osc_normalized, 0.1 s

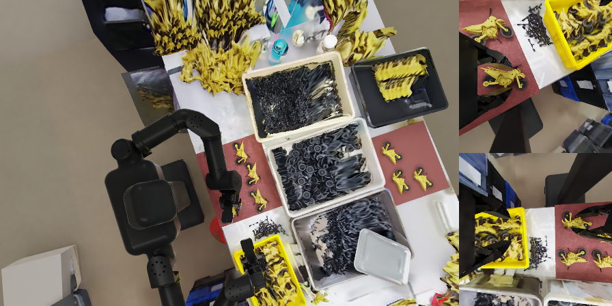R 324 -385 147, 0 0 -100, 100 -2 0, 57. L 303 -153 35, -10 -39 -91, -90 42 -8, 50. Camera 343 -13 1511, 3 8 -100, 94 -34 0

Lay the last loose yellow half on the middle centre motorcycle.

[0.000, 0.000, 0.000, 0.000, 0.000, 0.000, -0.24, 0.006, -0.005, -0.008, 0.000, 0.000, 0.000, 0.20]
